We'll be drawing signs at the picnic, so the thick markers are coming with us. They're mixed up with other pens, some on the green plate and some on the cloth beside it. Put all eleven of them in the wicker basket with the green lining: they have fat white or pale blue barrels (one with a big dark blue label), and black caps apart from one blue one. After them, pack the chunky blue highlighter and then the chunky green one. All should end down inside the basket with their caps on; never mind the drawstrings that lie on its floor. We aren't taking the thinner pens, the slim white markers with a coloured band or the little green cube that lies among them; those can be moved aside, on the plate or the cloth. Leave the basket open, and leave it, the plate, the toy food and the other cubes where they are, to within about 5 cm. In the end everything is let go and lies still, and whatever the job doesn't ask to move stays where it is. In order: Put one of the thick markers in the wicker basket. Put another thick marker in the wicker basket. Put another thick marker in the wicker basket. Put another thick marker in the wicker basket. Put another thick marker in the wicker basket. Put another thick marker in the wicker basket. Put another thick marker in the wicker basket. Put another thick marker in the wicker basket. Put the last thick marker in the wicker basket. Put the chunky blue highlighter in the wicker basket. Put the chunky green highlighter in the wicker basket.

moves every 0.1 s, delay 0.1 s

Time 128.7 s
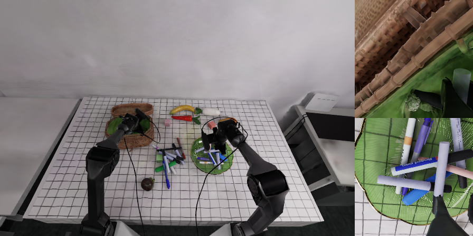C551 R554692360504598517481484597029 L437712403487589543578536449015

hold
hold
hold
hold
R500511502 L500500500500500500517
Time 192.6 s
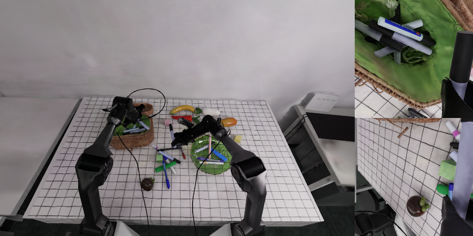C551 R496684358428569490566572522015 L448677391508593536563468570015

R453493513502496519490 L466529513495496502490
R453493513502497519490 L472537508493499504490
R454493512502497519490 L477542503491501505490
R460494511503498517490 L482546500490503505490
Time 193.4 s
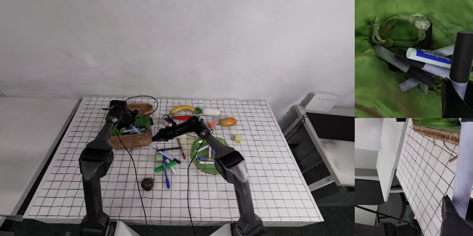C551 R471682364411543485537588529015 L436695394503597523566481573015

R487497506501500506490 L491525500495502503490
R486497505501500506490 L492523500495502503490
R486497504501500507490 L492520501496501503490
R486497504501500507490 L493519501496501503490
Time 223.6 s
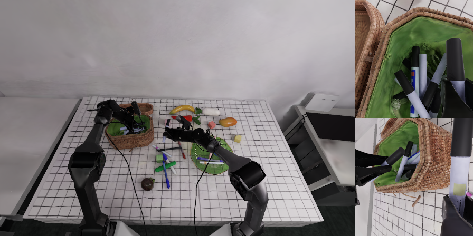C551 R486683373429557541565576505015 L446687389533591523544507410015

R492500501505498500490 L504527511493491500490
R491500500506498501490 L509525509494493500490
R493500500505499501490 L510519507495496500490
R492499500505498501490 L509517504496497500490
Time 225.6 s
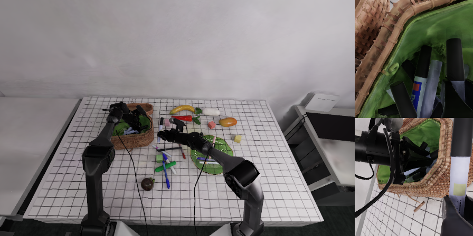C551 R479684374427551546565573522015 L449703394529595515559494419015

L502504500
hold
hold
hold
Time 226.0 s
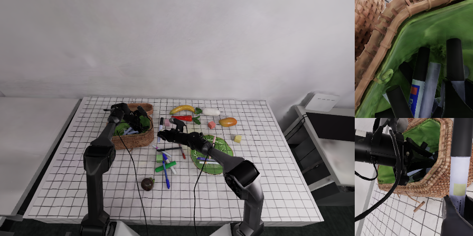C551 R479684374427551546565573522014 L450704394529595513558494419015

hold
L500500500500500500517
L500500500500500500517
L500486503503497497512
L499473506505493494500
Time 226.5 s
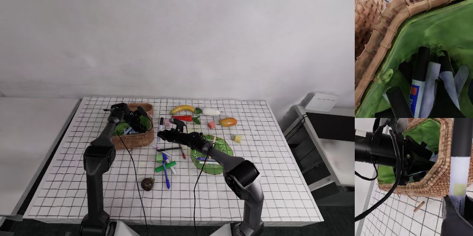C551 R479684374427551546565573522014 L450704394529595513558494419031

L502461504505488489500
L506452502505484484500
L511452498502481482507
L516457494499481481507
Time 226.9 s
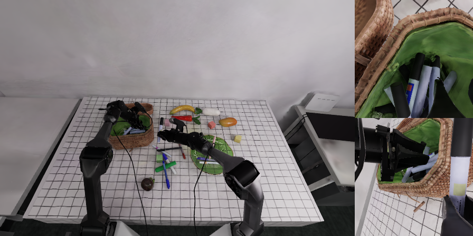C551 R479684374427551546565573522014 L451694394537591520566490425033

L522462492496481481509
L525465491495482481506
L529466491493483481509
L533467490492484480506
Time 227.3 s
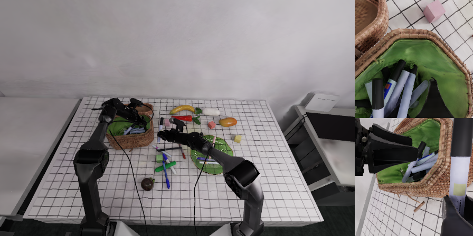C551 R479684374427551546565573522014 L457683392548584524576474441044

L537469490491485480507
L538471489490485481505
L539478493490487483505
L538484496491489485500
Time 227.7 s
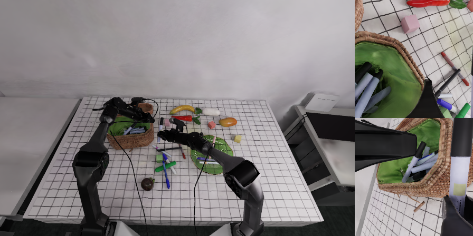C551 R479684374427551546565573522014 L468675389559577524578454458053

L527490499494492489500
L519497502497495493500
L514504505500497496500
L512507506500498498500
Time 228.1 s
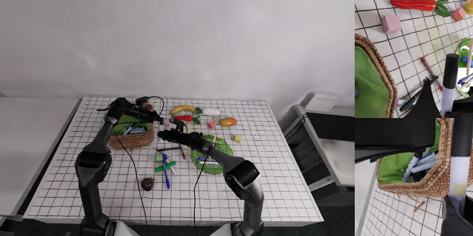C551 R479684374427551546565573522014 L476673388564573524576444467055

L511509506
L510510505
L509508505
L507504505
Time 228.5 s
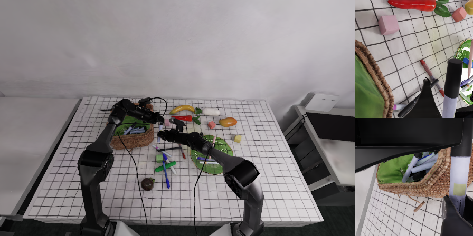C551 R479684374427551546565573522014 L479676389564573523576444467055

L506504504
L507505504
L506505504
L507506504
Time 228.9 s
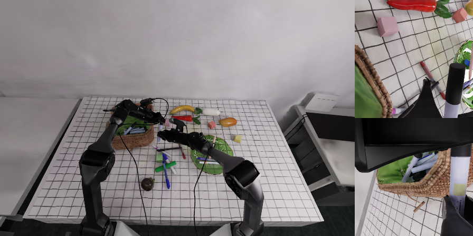C551 R479684374427551546565573522014 L481677390564573524576444467055

L507506505
L507506504
L505503503500498498460
L503501503500498498460
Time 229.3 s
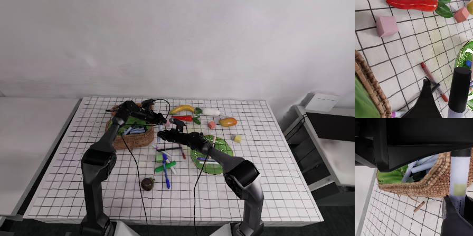C551 R479684374427551546565573522014 L482679390564573523576444467048

L502500502500498498468
L502500502500498498487
L501501502500498499494
L501501502500498499495
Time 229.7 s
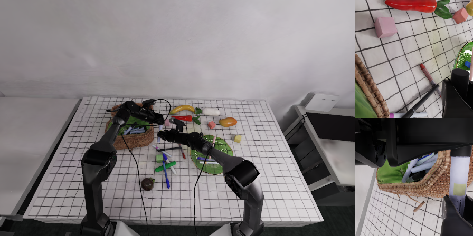C551 R479684374427551546565573522014 L483679390564573524576444467014

L500500502500499499495
hold
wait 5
R500499500500500500516
R500499500500500500516
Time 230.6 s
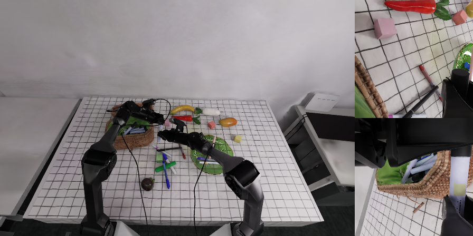C551 R479684374428551546565573522016 L483679391565572524576443467014

R509498491501499497511 L490497503504502503490
R517498482501499493500 L481494506507503507490
R523505472502497485500 L473484506511505512490
R526513467503496479500 L467474506513507517490
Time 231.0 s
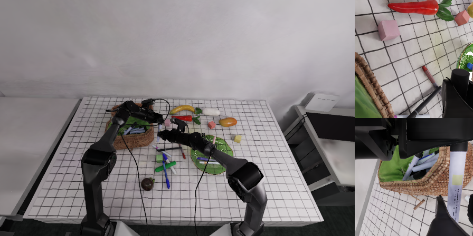C551 R481681371428552546567570524029 L481679392563573526577446465014

R525519465503494476500 L467470505515509520490
R525521466504494475500 L468469506516509521490
R525522467504494475500 L468477508516510521490
R524522466503493475500 L468483510515510521490
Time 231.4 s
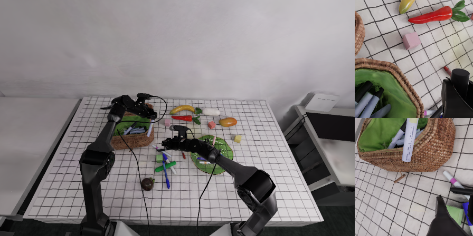C551 R488684359440567543580551532029 L471673396551579533582467453014

R523523465502492475500 L467494512513511522490
R523523465501492475500 L467504513511512523490
R524524465500492475500 L468519510506512522490
R525525465500492475500 L469530507502511520490
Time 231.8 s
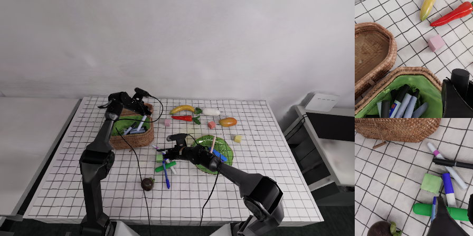C551 R494689347455580540586528541029 L462671400538583540580493440014

R522523470500493479500 L472535503498510517490
R519521475500494482500 L475537500496509515490
R515517482499495487500 L478539496494507513490
R513514487499497490500 L481538494493506511490
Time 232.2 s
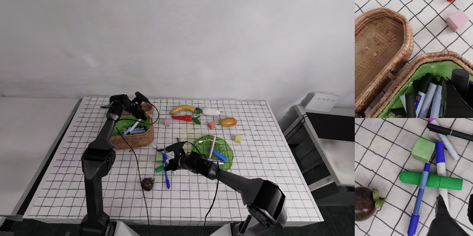C551 R498694337469588536586510549029 L454683402528589535573504432014

R510511492499498493500 L486526495495504508490
R509511493500499494500 L488520496496503507490
R509511492500499494500 L489518496496503506490
R508510494499499495500 L491512497497502505490
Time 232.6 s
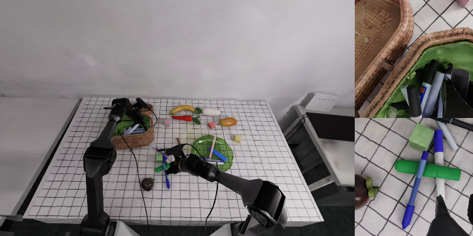C551 R500696335473590535585505552029 L451692400523593528570504429014

R508511494499499495500 L492511497497502504490
R508513493499499495500 L492510496497502504490
R509515492499499495500 L492511496497502503490
R509516492499499496500 L492513495496502504490
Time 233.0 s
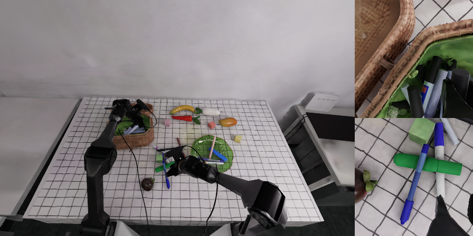C551 R501698333476591535585503553029 L450695400521594526569505428014

R507513495500500497500 L493511495496502503490
R505509497 L494511495497501503490
R502506500 L495510495497501503490
R502505500 L495507496497501503490
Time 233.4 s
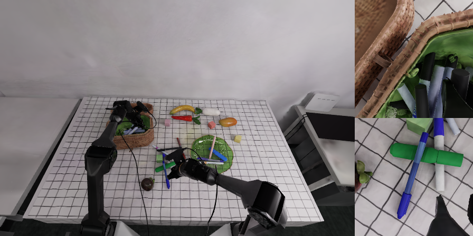C551 R502700331478592534585501553029 L449699399520595523569503427014

R502505500 L495506498498501503490
R502505500 L495507499497501503490
R501504500 L496505499498502503490
R500502500 L496502499498502502490
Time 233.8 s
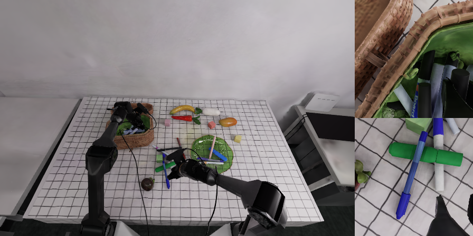C551 R503701331478591534585500553029 L448702398519596520568502427014

L496500498
L496499498
L496499499
L496499499
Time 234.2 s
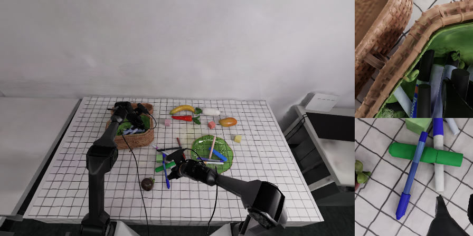C551 R503701331478591535585500553029 L448703398519596520568501427014

L496498499
L496498499
L497498499
L498499500
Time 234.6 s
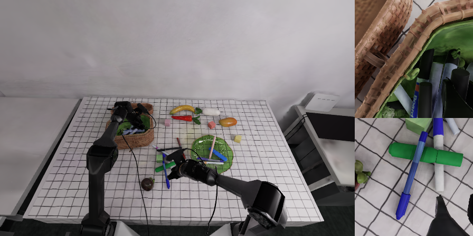C551 R503701331478591535585500553029 L448703398519596519567501426014

hold
hold
hold
hold
R497512504 L500500500500500500518
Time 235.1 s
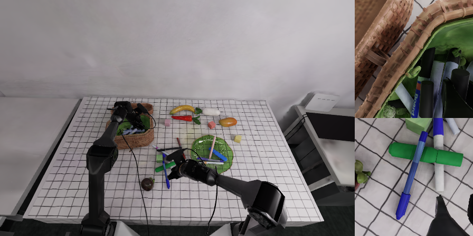C551 R503701331478591534585500553029 L447702398518597518567502426014

R494522508 L500500500500500500518
R492530511 L502488499503499500513
R492533513499500500500 L504475498506499500500
R493532515 L505465497508499500500
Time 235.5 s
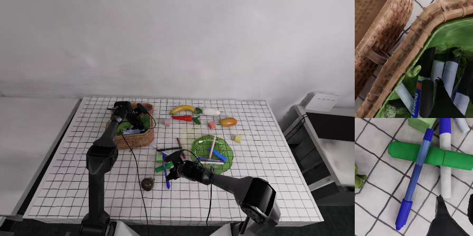C551 R500709333479592534584500554029 L447702398518597519567502426031

R493530515 L505459498510498499500
R494521513 L506467499508498499500
R494513512 L507477499506499499500
R495504510 L507485499504499499500
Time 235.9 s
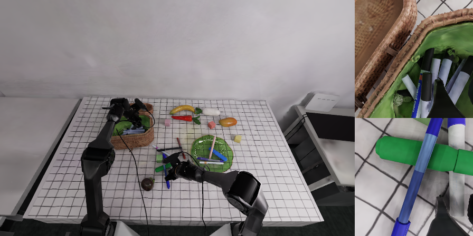C551 R499720335480593532584500554029 L447690397518595528568509427031

R496498508 L506487499503499499500
R498497506 L506487499503499500500
R499497505 L506486499503499500500
R499497505 L507485499503499499500
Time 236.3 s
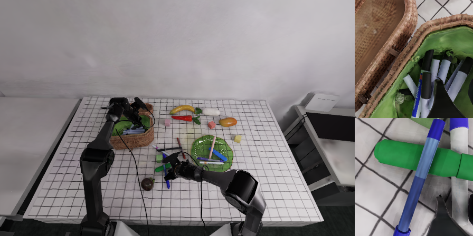C551 R498720336479592533584500554029 L447688397517594530568510427031

R499497505 L507484499504499499500
R499498505 L506483498504499499500
R498498503 L507483498503499499500
R499498502501500500479 L506488499
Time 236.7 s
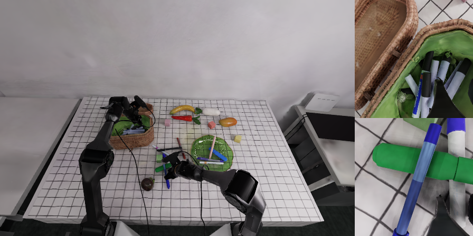C551 R498720337479592533584500554029 L448684397517593532568512428031

R499499501500500500479 L505492499
R500500500500500500491 L505493499
R500500500500499500494 L505495498
R500500499500500500494 L505495498
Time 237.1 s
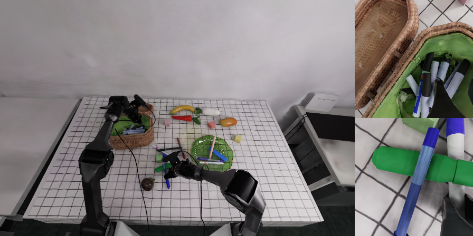C551 R498720338479592534585500553015 L448683397517593533568513428031

R500500499500500500494 L504496499
L503497499
L501498499
R502494497497500498490
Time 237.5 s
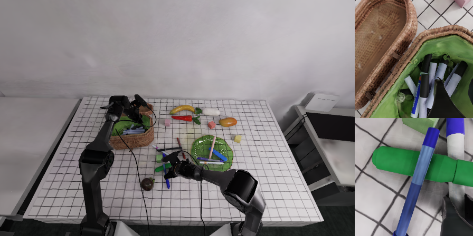C551 R498720338479592534584500554015 L449682397518593533569513429031

R503488495494500496490
R506481492488500492490
R509476490484500489490
R510473487481500488490
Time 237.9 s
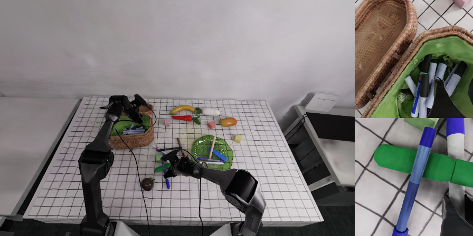C551 R498717337483595526584500554015 L449681397518592534569513429031

R512473485480500487490
R513475482480499487490
R515477480479499486490
R519484475486499491490
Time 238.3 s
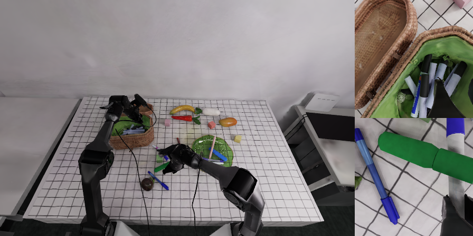C551 R500707334495600508584501554015 L449681397518592534569513429031

R521490470492500495490
R516495477496500498490
R513492479498500500490
R511489480500500501490
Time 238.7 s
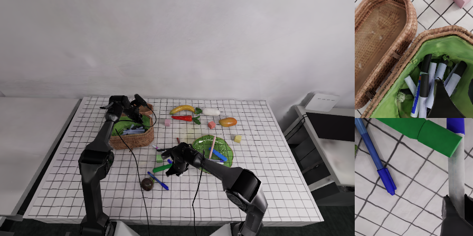C551 R506704328500600499584500554015 L449681397518592534569513429031

R510489480
R506488486
R504488491
R503489493
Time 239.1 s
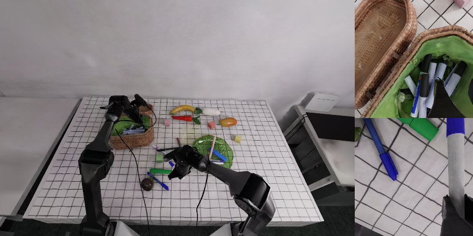C551 R508700324499600500584501554015 L449681397518592534569513429031

R503489493499500500490
R503488493
R502487494
R502487494
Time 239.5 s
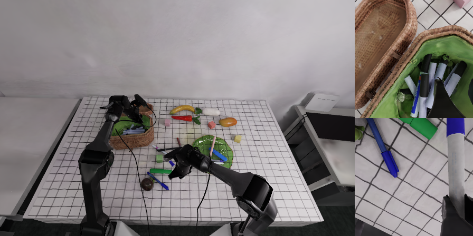C551 R508698323498600500584501554015 L449681397518592534569513429031

R502490494
R502493494
R501495495
R501496495
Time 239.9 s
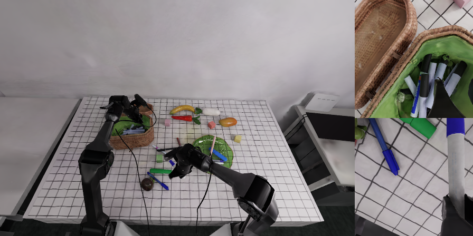C551 R509696323498600500584501554015 L449681397518592534569513429031

R500496496
R500498497
hold
hold
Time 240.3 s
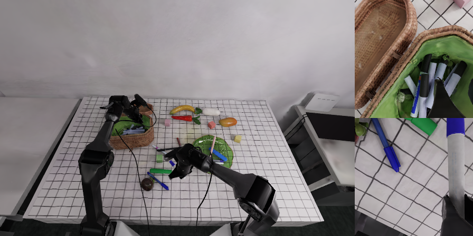C551 R509695322499600500584501554015 L449681397518592534569513429031

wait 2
R496495505503502505490 L505500494499496495500
R491489511506505510490 L509499488498491491500
R484489518508508515490 L514497483497487486507
R479492525509510519490 L518494482497484483507
